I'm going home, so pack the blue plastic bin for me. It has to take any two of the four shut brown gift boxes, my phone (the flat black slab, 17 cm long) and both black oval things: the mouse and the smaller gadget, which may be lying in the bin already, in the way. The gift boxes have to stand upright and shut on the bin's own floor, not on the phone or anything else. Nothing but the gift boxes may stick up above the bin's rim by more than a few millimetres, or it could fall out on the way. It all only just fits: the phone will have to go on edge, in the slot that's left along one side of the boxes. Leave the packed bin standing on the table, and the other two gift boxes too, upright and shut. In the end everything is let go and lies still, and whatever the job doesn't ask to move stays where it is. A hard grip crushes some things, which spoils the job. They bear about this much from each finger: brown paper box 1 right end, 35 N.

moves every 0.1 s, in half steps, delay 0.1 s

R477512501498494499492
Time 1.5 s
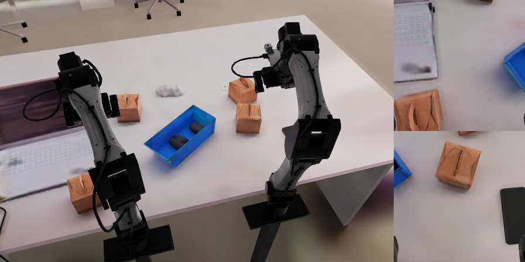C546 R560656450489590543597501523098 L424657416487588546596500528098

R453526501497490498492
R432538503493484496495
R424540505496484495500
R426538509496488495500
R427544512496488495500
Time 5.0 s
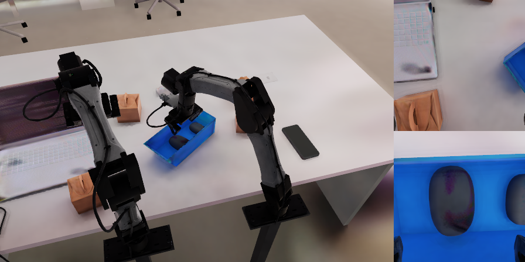C546 R485705454487599511566500575091 L424657416487588546596500528098

R487498495
R490500494
R490500494
R491500495
R493500496
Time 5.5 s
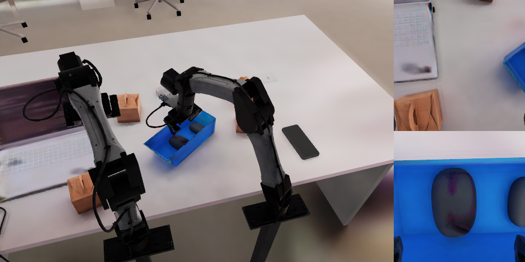C546 R484705454486598511565501576091 L424657416487588546596500528098

hold
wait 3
R501514498
R500530500
R498552499
R498576499
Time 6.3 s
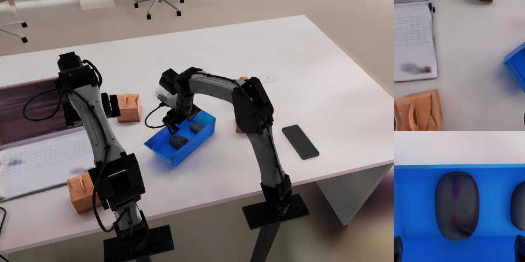C546 R483707454485598511564501576091 L424657416487588546596500528098

R497588498
R492586502
R491578504
R490572506
R493560505
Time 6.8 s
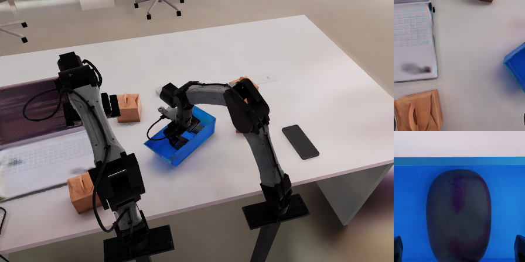C546 R483722453487599509564501577091 L424657416487588546596500528098

R495552504
R496534503
R499520502
R501512498
R505512496
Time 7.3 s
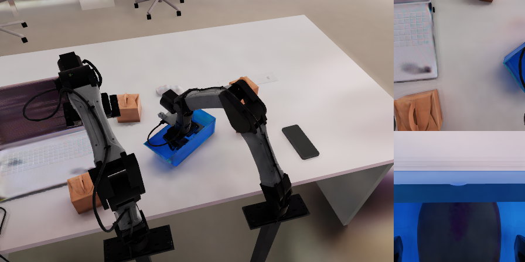C546 R481727454485598511564501577091 L424657416487588546596500528098

R506512494
R508512493
R507510495
R504504497
hold
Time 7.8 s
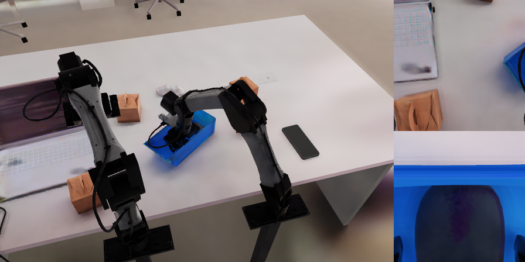C546 R482729453486599510564501577091 L424657416487588546596500528098

hold
R500498500500502500463
R500498500501502498463
R500498500501502498481
R500498500501500498488
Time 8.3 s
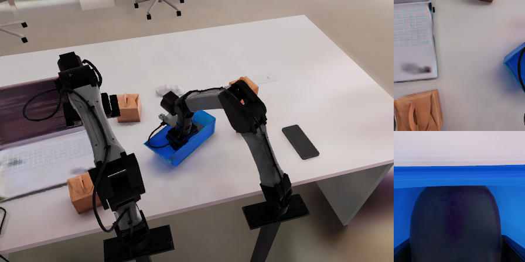C546 R482729453486598510565501576067 L424657416487588546596500528098

R500498500500500500488
R500498500500500500488
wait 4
R500478500
R500458500
R499428502 L517510514499496497461
R497402505 L535520527498492495461
R497406505 L536522530498492495478
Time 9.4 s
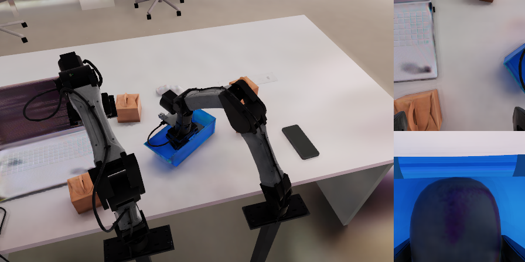C546 R482725453488599509565501576067 L426659417488588545596499528061

R499404502 L539526536499486493500
R502404501 L540528543501480494500
R502402501 L553536553500478491500
R502418501 L536526541501480494500
R508418498 L532524541501478494500
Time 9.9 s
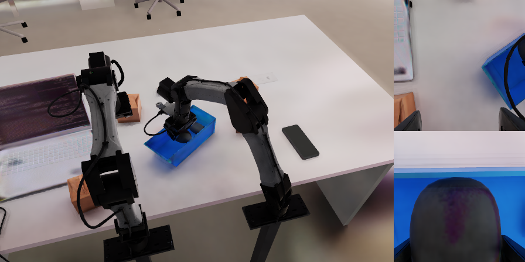C546 R481712454488599509565501576067 L438665425491590543595495531059

R516414495 L537526544501476494500
R520404497 L548534553501476494500
R516414500504500505490 L536530541501480494500
R540432495504500505490 L534528542501478494500
R563452490 L538526542501478494500
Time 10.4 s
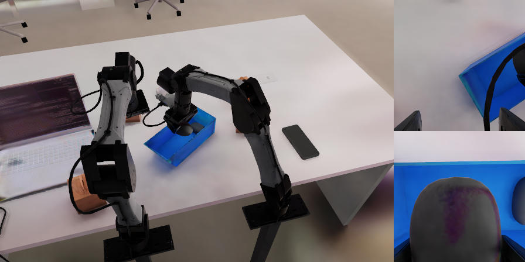C546 R483702452488599509565501576067 L447671432491591541592491539059

R583464483 L551532552501478494500
R565468491504500505490 L539524540501482494500
R561484493505498507490 L536522543503480495500
R561500493505496507490 L539520545504478493500
R574514487505496507490 L552526554504478493500
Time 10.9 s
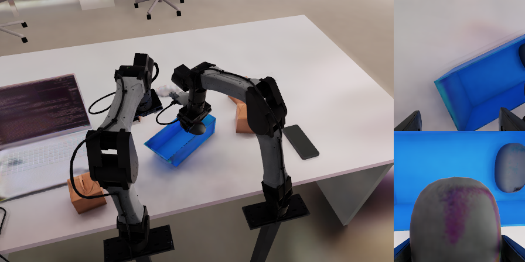C546 R498701448490599508566501576067 L456678440491592539588489547059

R550502496507496508490 L543516545503482495500
R547498501510496510490 L540512548506480494500
R549502502509496512490 L541508550506478494500
R565514491508496509490 L553516557506478494500
R549506495507496508490 L543514545503484495500
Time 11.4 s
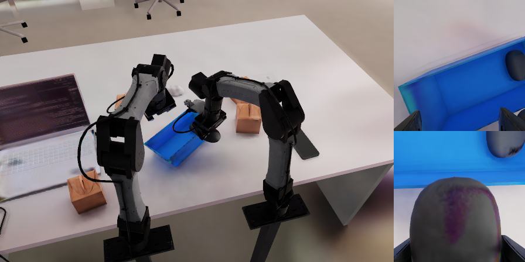C546 R512706444490599507566501575067 L468684449493593537583485554059

R548504500508494509490 L542518544503482495500
R550508501510494510490 L542516547504480493500
R568518490508494509490 L553520557504480493500
R550508496507496508490 L543518542503484495500
R547508499508494509490 L543520542503484495500
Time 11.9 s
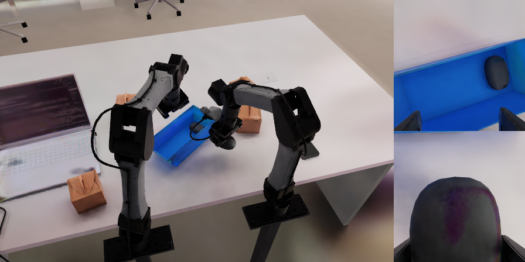C546 R526711441490599507567502574067 L478691457494593536578482560059

R551512499508492509490 L544520543503482495500
R567522487507492508490 L556522555501482494500
R551512494506494506490 L544520541500484496500
R535506499508492507490 L541528537500484496500
R524504502509492508490 L536530530497482496500
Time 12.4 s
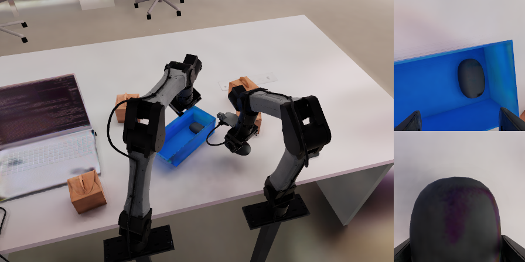C546 R537715438489599507567502575067 L488696465496594535572478566059

R529506498508492507490 L539528536500484496500
R529504498506496506490 L538530531497486496500
R517500503506494506490 L522522517498488499500
R505498503506494506490 L514518515498490499500
R500496504505494507490 L510516510498490499500
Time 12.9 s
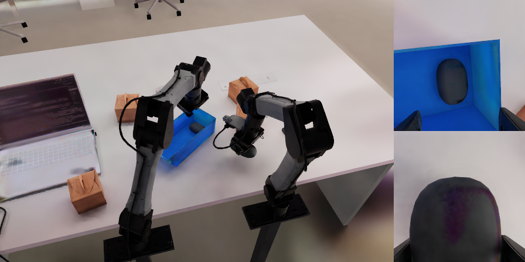C546 R542717437488599508565501576067 L494702471497594535567476571059

R498494503505496507490 L512518511498492499500
R498494503505498507490 L511520509497494501500
R496494503506498506490 L512520507497494501500
R496494503506498506490 L514516508
R498494503504498505490 L513516510500494500500
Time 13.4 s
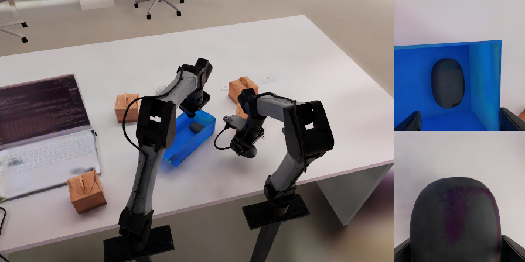C546 R542717437487599509564501577067 L496705473497594534564476573059

R498496503 L511514509
L508510507
L504506505
L503504504
L503502504
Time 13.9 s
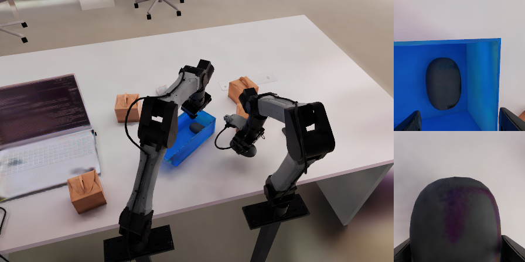C546 R542716438485598510564502577067 L497706473497594534563475574059

L502502501
L500504500
L497504496
L497504498
L497502498
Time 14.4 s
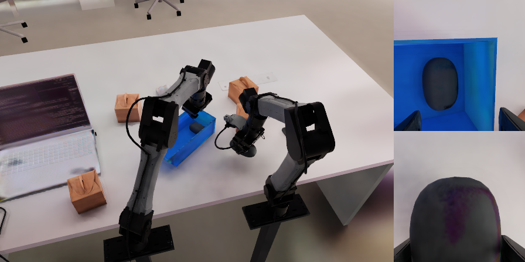C546 R542716438485598510564502577067 L498707474497594534562475574059

hold
hold
hold
hold
hold
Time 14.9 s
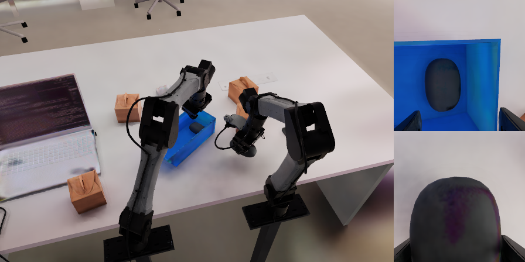C546 R542716438485598510564502577067 L498707474496594534562476574059

R500516500 L502514501
R500532500 L502528501
R500554500 L503550502500502500500
R501568503 L504572500
R499560506 L508578502501504498500
R498546512 L510578506504506497500
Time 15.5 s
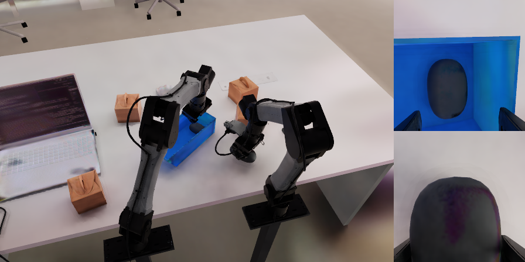C546 R543725435486599508564503577067 L498715473495594532563478575059

R496522516 L511576509504506497500
R496512516 L510574510504506497500
R498508508 L510562510504504497500
R501510503 L508552507
R500510500 L507534504
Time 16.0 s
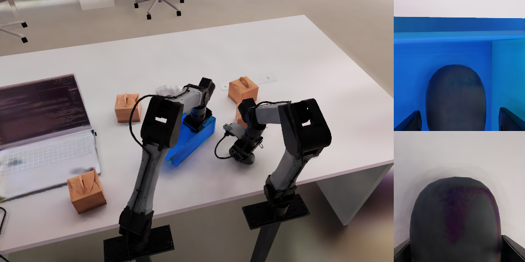C546 R542727438485598512564501577067 L498728474496594533563477574059

R501510498 L504520500
R502508497497502498521 L503514499
R501504498498502499521 L502512497
R501502498498502499516 L501512494
L501514494
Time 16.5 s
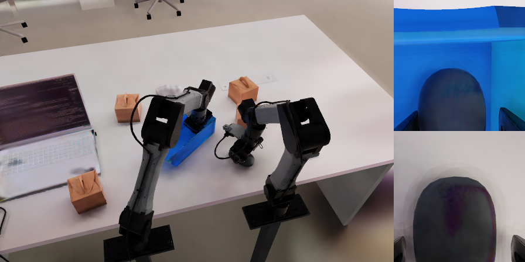C546 R542728438485598511564501577086 L499729474496594535563475574059

L501512494
L502506497
hold
hold
R503478499
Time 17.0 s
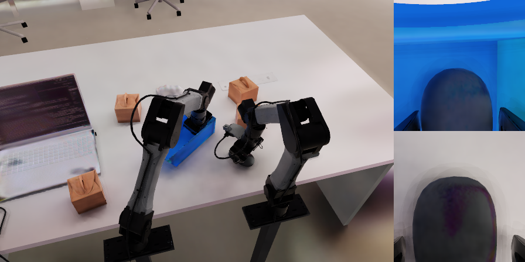C546 R542728438485598510564502577086 L499730474496594534564476573059

R503456499
R503428511502504501460
R502404524508510502460
R503422520508510502463
R509438528506522501484 L501502498498502499478
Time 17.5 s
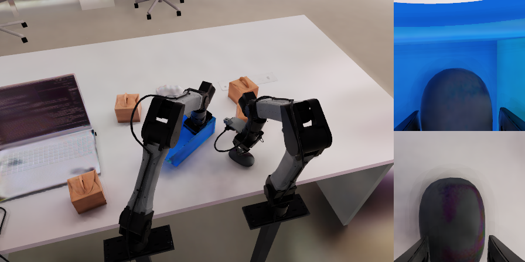C546 R542718441484598513566501575041 L499730474496594534564476573059

R518450538503534502492 L501500498498500499478
R520444557508546502500 L500498500500500500488
R520438571512550502500 L498498499500500500489
R520440571512552502500 L498498499500500500489
R523442570511552504500 L497498501500500500489
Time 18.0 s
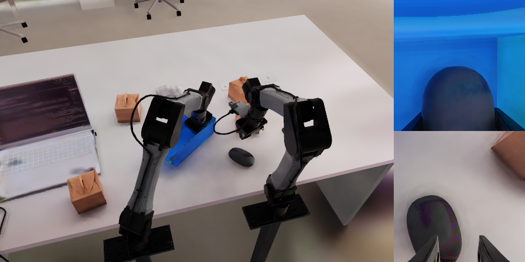C546 R545709450487597520583500556033 L499730474497594534564476573049

R524442571511554504500 L498478499
R524442571511554504500 L498456499
R521444569511552504500 L497426501
R522446567511550501500 L500396504
R519456552509540500500 L500392512507500499490
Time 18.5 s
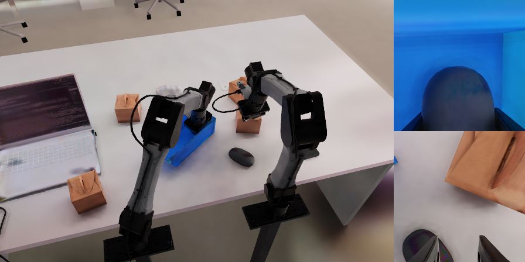C546 R548700463491595529596500528033 L499727473497595531564478573049

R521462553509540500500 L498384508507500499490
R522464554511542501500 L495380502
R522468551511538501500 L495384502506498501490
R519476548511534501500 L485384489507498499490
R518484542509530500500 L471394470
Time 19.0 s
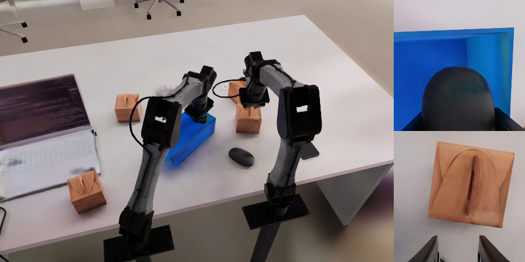C546 R550696471497594533600501506033 L500712475498594533564476573049

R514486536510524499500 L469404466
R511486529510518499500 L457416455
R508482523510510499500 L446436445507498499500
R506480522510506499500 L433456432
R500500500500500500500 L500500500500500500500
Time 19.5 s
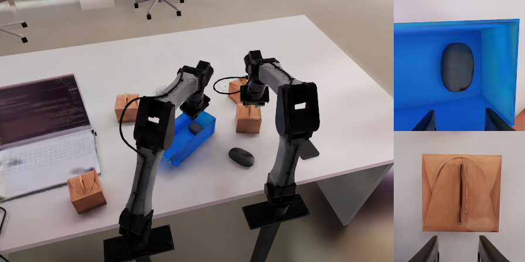C546 R551697473500594533600502496033 L493704462496596529565481573038

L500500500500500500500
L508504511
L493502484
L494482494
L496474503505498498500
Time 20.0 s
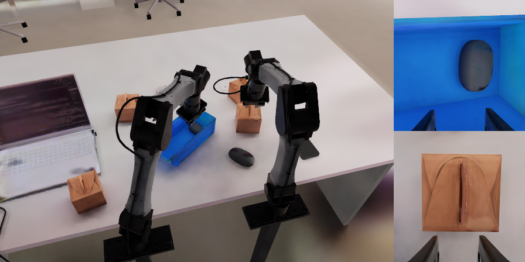C546 R551697473500594533600502496033 L493707462496596526565483574038

L496474503505498498500
L504476518507500499528
L510478535509500500528
L519482559511502501516
L526500572510502503500
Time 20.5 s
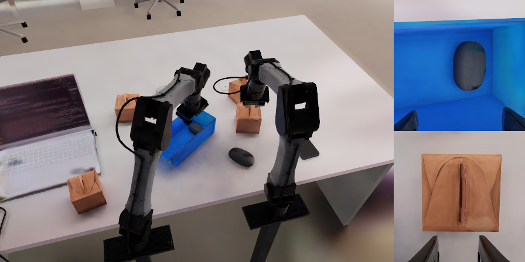C546 R551697473500594533600502496033 L495702466498595531565478573065

L517524551503502506500
L506534526498502508500
L498544508498502508500
L497554510501500507500
L497576510501500507500
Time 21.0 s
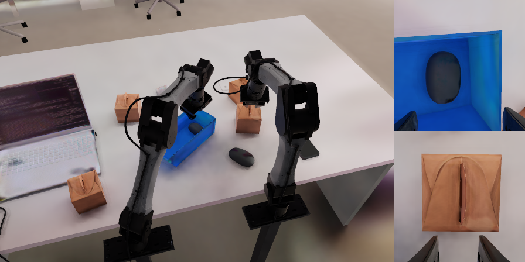C546 R551697473500594533600502496033 L497708472498595531566478572065

L497588510501500507500
L501584514
L502580517504500505500
L500570516
L499560513
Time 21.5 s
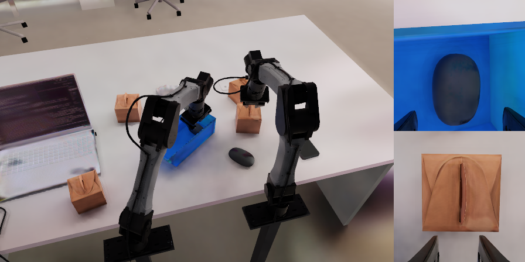C546 R551697473500594533600502496033 L497721471497595530566480572065

L498542512
L498528512
L499522511
L496522507
L495522504499500506500
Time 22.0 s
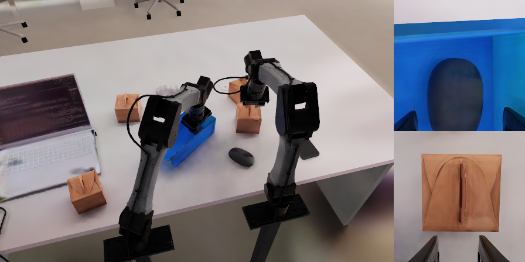C546 R551697473500594533600502496033 L498724472498595532566478572065

L494522503499500506500
L490520497495500509500
L487512490491500511500
L481504480489500512500
L479498477488500514500
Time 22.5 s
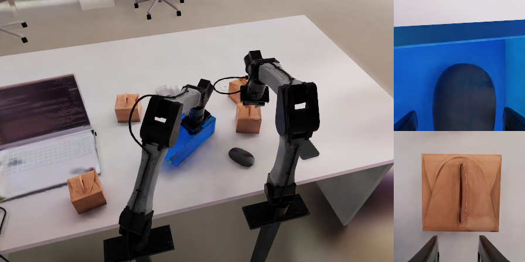C546 R551697473500594533600502496033 L496728471493596528567483572065

L482492483490500510500
L483492481490500510500
L483494481490500510500
L481496480488500509500
L481496480488500509500
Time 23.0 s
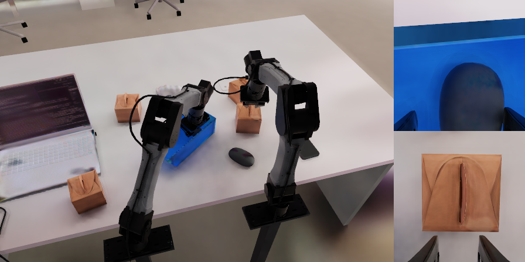C546 R551697473500594533600502496033 L493728468488596524568490573065

L481498480487500511500
L480500479487498511500
L480500479487498511500
L483500481488498509500
L487500486492500507500
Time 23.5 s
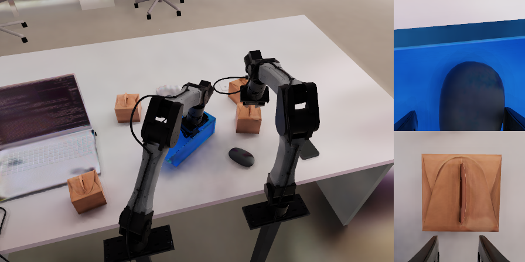C546 R551697473500594533600502496033 L491728466484597519568497573065

L490498490493500505500
L492496493
L492494493
L494496494
L496496495
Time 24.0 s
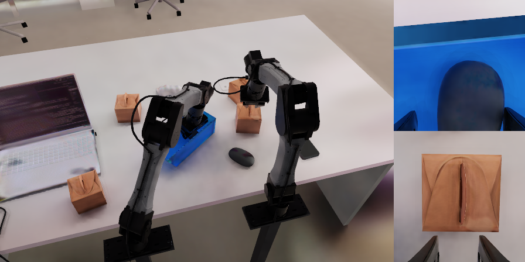C546 R551697473500594533600502496033 L491728465482597516569500573065

L497498498
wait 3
L501502503
L502506505
L501510507503502499500
L501512510
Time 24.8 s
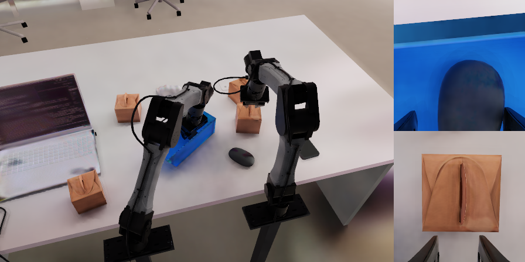C546 R551697473500594533600502496033 L490728465482597515569501573065

L502510508
L502510505
L502510505
L502508505
L503508504501502498472
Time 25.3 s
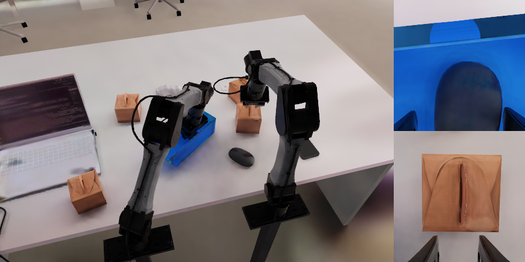C546 R551697473500594533600502496033 L491728465482597516569500572065

L502510501500502500472
L500508500500500500485
L499508497498500499491
L499508497498500499491
L499508497497500501491
L498508495
L498508495
L499508497
L499508497
L499508497
L499508497
L499508497
L499508497
L499496497
L498484495500500500490
L497464494
L496442491502500497490
L490408485505500496490
L485374478507500492490
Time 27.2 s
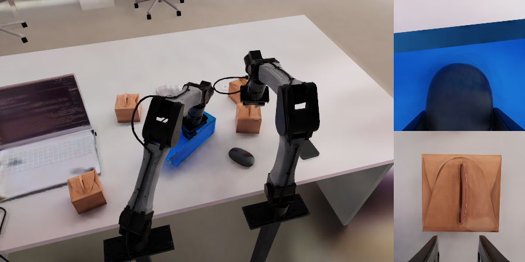C546 R551697473500594533600502496033 L491728465482597516570501571048

L475342470513500489490
L479360481516500488490
L472362473513498489490
L462394458508498491490
L452412439504500493490
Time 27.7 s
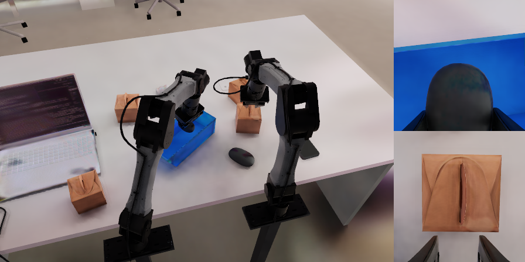C546 R551697473500594533600502496033 L487709461485597521570496571048

L447416431504500493490
L445422435507500495490
L447436436508500493490
L446452433507500495490
L463458456508500493490
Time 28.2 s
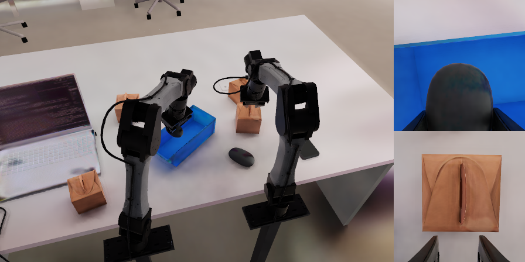C546 R551697473500594533600502496033 L474704445484597516569499572048

L464458462510502494490
L460458457510502494490
L450460442509502496490
L461458455510500494490
L464458459512502495490
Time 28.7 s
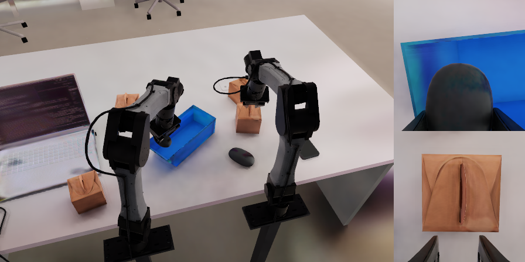C546 R551697473500594533600502496033 L465702434483597515569501572048

L460466452509502496490
L449472439506502497490
L463468456509500496490
L464474457509502496490
L463484452508502498490
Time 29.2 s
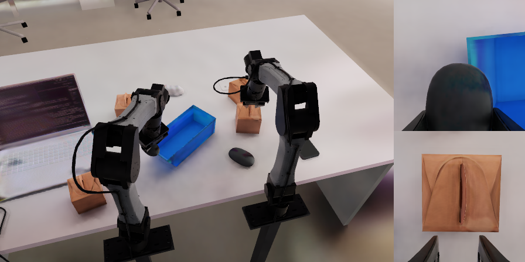C546 R551697473500594533600502496033 L457702424483597515569501572048

L453494437
L466486458508502498490
L472496468511502497490
L477510476511500497490
L474520469511498497490
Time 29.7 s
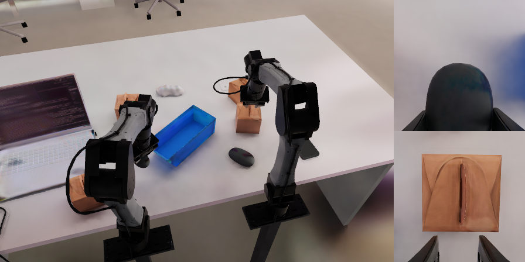C546 R551697473500594533600502496033 L448707412481597512569504572048

L478514478513496498490
L488496498515498497490
L492494507516498495490
L493494508516498495490
L494496503515498497490
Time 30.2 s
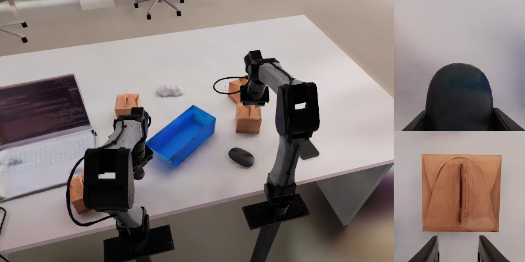C546 R551697473500594533600502496033 L444713407481597512567504574048

L495494504514498496490
L496492507514498496490
L493490508515496497490
L496490507515498497490
L496490507515498497490
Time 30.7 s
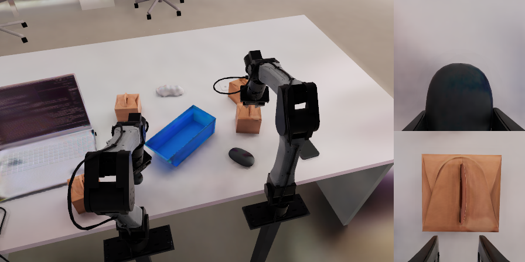C546 R551697473500594533600502496033 L443716404481597511566504575048

L499484511514498496490
L499480513514498496490
L501478514514498496490
L501478514513498498490
L502478513513500498490
